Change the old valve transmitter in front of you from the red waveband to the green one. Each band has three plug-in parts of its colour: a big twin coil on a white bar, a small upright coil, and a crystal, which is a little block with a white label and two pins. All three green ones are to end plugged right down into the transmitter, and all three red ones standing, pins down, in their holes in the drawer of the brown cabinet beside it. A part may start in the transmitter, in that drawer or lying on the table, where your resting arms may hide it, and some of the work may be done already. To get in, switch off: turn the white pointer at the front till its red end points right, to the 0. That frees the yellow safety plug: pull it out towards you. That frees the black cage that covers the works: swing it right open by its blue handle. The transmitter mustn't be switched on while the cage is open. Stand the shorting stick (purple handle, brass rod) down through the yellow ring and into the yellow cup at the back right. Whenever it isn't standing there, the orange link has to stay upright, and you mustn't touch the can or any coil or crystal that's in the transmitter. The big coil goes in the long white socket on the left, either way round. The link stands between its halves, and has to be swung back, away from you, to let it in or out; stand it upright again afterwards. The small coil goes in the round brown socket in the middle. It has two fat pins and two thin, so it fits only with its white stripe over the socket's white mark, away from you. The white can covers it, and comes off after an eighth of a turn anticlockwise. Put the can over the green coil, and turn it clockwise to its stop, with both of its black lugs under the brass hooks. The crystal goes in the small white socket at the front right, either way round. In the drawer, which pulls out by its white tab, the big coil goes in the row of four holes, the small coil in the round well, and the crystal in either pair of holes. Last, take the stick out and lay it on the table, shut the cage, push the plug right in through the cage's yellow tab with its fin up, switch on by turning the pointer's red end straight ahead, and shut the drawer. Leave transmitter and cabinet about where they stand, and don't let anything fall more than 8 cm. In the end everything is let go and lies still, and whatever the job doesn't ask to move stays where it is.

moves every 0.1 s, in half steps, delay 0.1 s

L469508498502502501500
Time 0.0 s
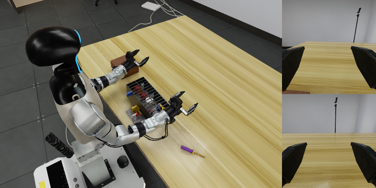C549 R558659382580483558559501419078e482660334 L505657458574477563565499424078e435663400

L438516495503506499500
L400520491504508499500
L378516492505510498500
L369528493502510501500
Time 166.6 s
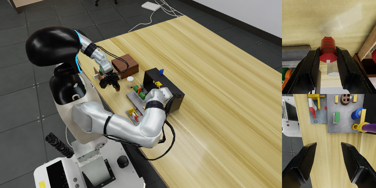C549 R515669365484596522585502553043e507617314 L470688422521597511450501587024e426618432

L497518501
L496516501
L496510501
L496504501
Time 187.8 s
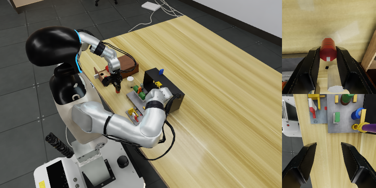C549 R515669365484596522585502553043e507617314 L469690421500600498450502586024e434618432

L499502504
L499502504
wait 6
L500476500
L500448500500500500490
L487436519496502494490
L473442535489504490490
L452438566491504484490
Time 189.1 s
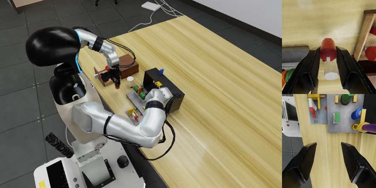C549 R515669365484596522585502553043e507617314 L467681425503600497449504586024e429614432

L445426587496506482490
L429430600500500487490
L422442602503496497490
L415484598506492508490
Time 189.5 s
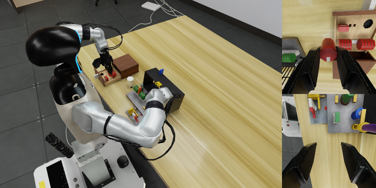C549 R515669365484596522585502553043e507617314 L456670441512599495449510585024e419609430

L413518593507490517490
L428544568506492519490
L442550550506494519490
L468542525505498510490
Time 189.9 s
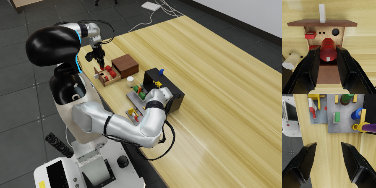C549 R515669365484596522585502553043e507617314 L444676453502600497445503583023e418610430

L485534514
L494518506
L498508506
L497500503
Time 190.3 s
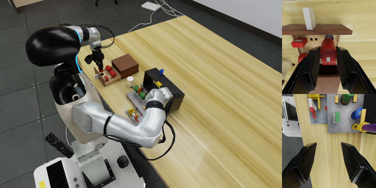C549 R515669365484596522585502553043e507617314 L442680454500600499445501584023e419612431

L495500502
L495500502
L495500502
L495500502
L495500502
L495500502
L495500502
L495500502
L496500501
L495498502
L497506501
L496512501
L497516503
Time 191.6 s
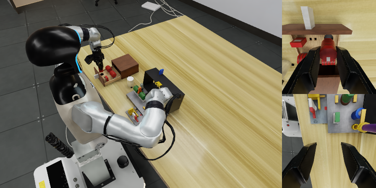C549 R515669365484596522585502553043e507617314 L442681454500600499445501584023e419612431

L499516502
L499516502
L497514501
L497510501
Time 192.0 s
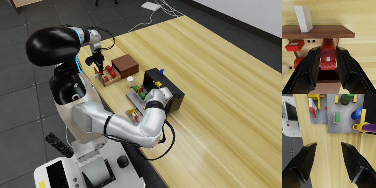C549 R515669365484596522585502553043e507617314 L442684454500600499445501584023e420613431

L500504500
hold
hold
hold
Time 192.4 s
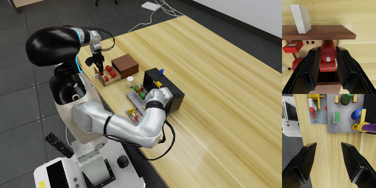C549 R515669365484596522585502553043e507617314 L442684454500600499445500584023e420614431

L498504499
L500510500
L500514500
L500514500
L498508499
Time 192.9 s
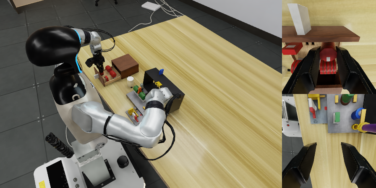C549 R515669365484596522585502553043e507617314 L442686454500600499445501583023e420614432

hold
hold
hold
hold
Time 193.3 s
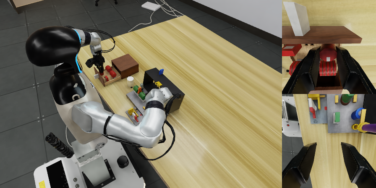C549 R515669365484596522585502553043e507617314 L442687454500600499445501583023e421615432

L499504502
L499506502
L499506504500500500515
L499502504501500498515
L499500502500500500513
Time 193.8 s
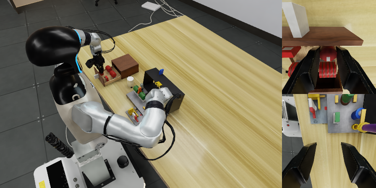C549 R515669365484596522585502553043e507617314 L442688454500600499444501583035e421615432

hold
hold
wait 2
L501486503
L501472503
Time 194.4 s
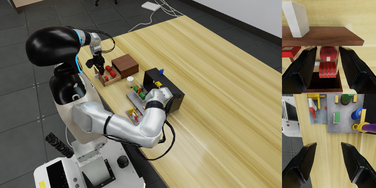C549 R515669365484596522585502553043e507617314 L442687454500600499444501583037e420614431

L499450502
L498436499
L498438499
L497448497
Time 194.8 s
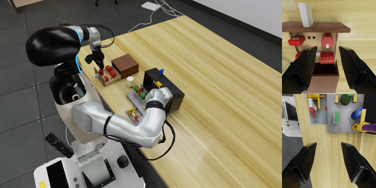C549 R515669365484596522585502553043e507617314 L442677455501600499444501583037e419611431

L527472488505500493500
L560488479508498482500
L608496457510490470510
L634494449512484464510
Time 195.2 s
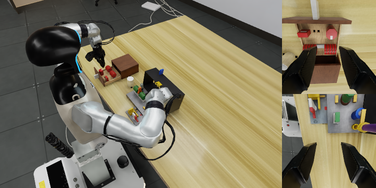C549 R515669365484596522585502553043e507617314 L449674453507600505443500582041e419610431

L647490437510472470514
L649486431510464476510
L632498429507454486506
L615512432505446493500
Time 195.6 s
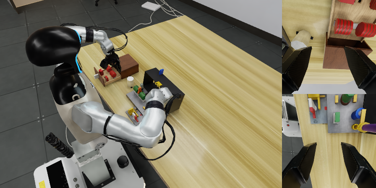C549 R515669365484596522585502553043e507617314 L474674442519597516430502572055e426613432

L582524446503448499500
L555528462502454501500
L527518484502470501500
L513504494501484498500e509518499
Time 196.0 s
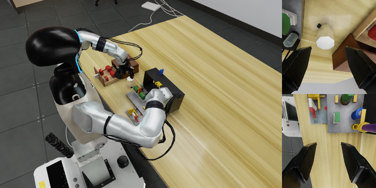C549 R515669365484596522585502553043e507617314 L485679434513597521415500553055e436618432

L503496503501494498500e497510501
L509492499
L511490499
L509492499
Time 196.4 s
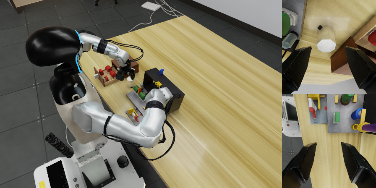C549 R515669365484596522585502553043e507617314 L485679434512597521413500550055e437620432

L509492499
L509492499
L509492499
L509492499
L510492497
L507494498
L505496498
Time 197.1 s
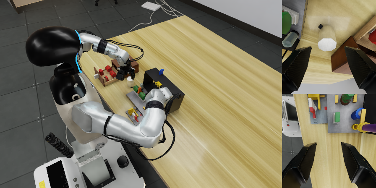C549 R515669365484596522585502553043e507617314 L485679434512597521413500550055e437620432

L504496499
L504496499
L504496499
L504496499
L504496499
L504496499
L504496499
L504498499
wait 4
L502514505500500500494
L505528510500498500494
L502536513
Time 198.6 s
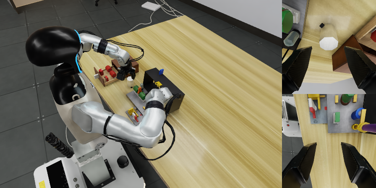C549 R515669365484596522585502553043e507617314 L487680435514597522414501550050e438620432

L496530511
L497524509
L498522506
L496524505
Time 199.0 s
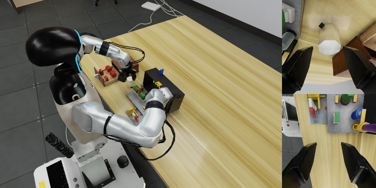C549 R515669365484596522585502553044e507617314 L487684436514597522413501550050e439622431

L495522507
L495522507
L496522505
L494518504
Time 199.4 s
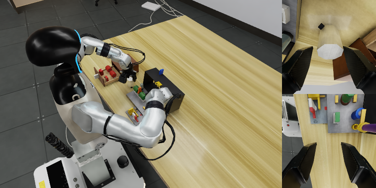C549 R515669365484596522585502553044e507617314 L488687437514597522413501550050e440624431

L494512504499500502460
L493508502499500502460
L494508500499500502464
L494508500499500502464
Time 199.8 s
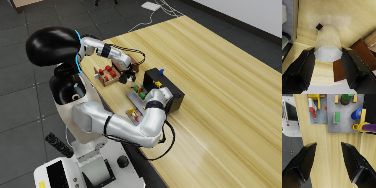C549 R515669365484596522585502553044e507617314 L488688437514597522413501550037e441624431

L494506500499500502464
L494506500
L494508500
L494508500
L494506500
L494506500
L494506500
L494508500
L494508500
L494506500
L494506500
L494506500
L494506500
L494508500
R511500481 L496478501
R521502463 L500448500
R531502447 L511422491500504500490
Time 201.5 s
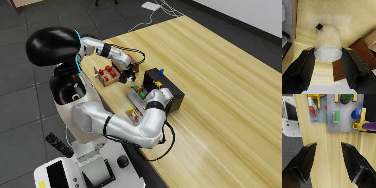C549 R516669362484596522585502552044e506616312 L487685439513596523413499550037e441622431

R534502444 L526410479498510499490
R530500449 L540400459498516499490
R525500460 L547390442497520501490
R512500477 L560400413496526499490
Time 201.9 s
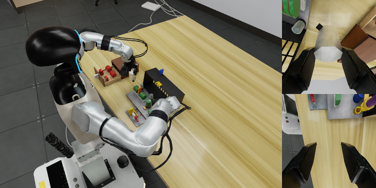C549 R522669353484596522585502553044e504615307 L493668433515596523418499557037e444616430

R506502489 L564416395494530500490
R501502496 L567450381494532498490
R501502496 L568472377494530498490
R501502496 L560504383496528499490
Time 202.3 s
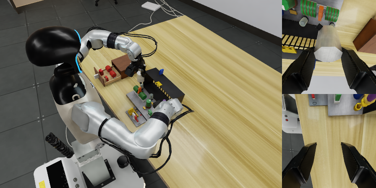C549 R522669352484596523585501553044e503615306 L505659413519597517432500573037e455612424

R501502496 L552520393498526499490e565496442
R501502496 L536528419501520498490e546494452
R501502496 L524526443501512498490
R501502496 L510526470
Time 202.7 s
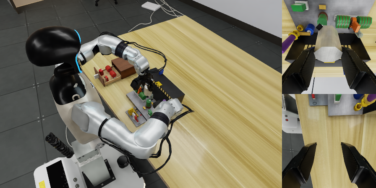C549 R522669352484596523585501553044e503615306 L512664396521597514443500583037e465613416

R501502496 L508522488
R501502496 L504512501
L506504502
L504496499
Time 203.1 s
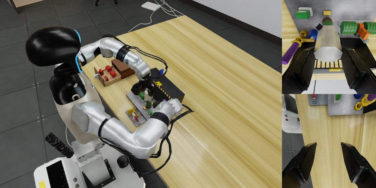C549 R522669352484596522585502553044e503615306 L512667395521597513444501583037e466615415

L504496499
L504496501
L504496501
L502496501
L502496501
L502496501
L504494501
L504494501
L502494501
L502496501
L502502501
L504508501
L504510501
L504510499
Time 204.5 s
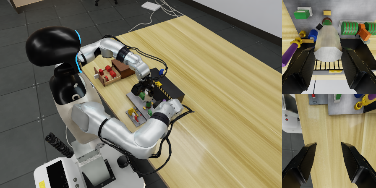C549 R522669352484596522585502553044e503615306 L512669395521597513444501583037e466616415

L504510501
L504510499
L504504501
L504498499
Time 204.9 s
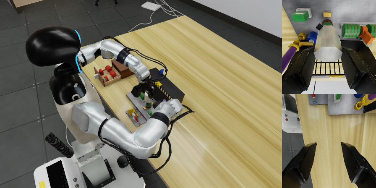C549 R522669352484596522585502553044e503615306 L512671394521597513444501583037e466617414

L504496501
L504496501
L504496501
L504496501
L504496501
L504496501
L504496501
L503496499
L503496499
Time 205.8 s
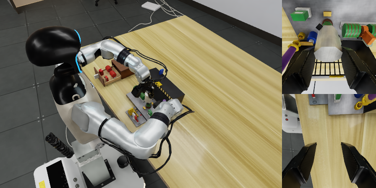C549 R522669352484596522585502553044e503615306 L512671395521597513443501582037e467617414

L503496499
L503496499
L503504499
L503512497
L503522499
L504524501
L504522501
L504516501
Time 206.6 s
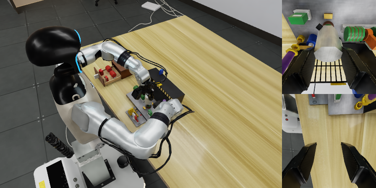C549 R522669352484596522585502553044e503615306 L513676394521597513444502583037e467619414

L501516503
L501516503
L502516501
L502510501
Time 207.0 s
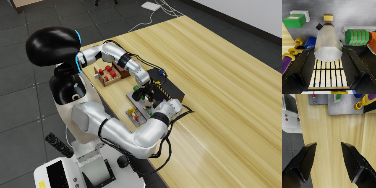C549 R522669352484596522585502553044e503615306 L513679394521597513444502583037e467621413

L502506501
hold
hold
hold
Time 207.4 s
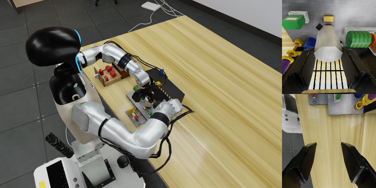C549 R522669352484596522585502553044e503615306 L513680394522597513443502582037e467622413

hold
L500506500
L499512502
L499512502
L501512503
L502514501503500499490
L500516500
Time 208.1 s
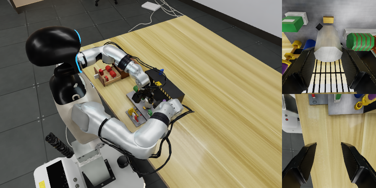C549 R522669352484596522585502553044e503615306 L513682394522597513443502582037e467623413

L500514500
L500508500
hold
hold
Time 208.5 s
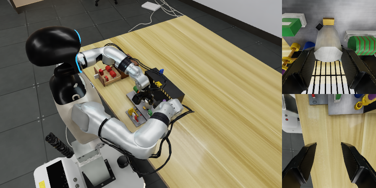C549 R522669352484596522585502553044e503615306 L513684394522597514443501582037e467624412

hold
L500500500500518500490
L500500500500534500490
L501500498500546500490
L501500498500548500490
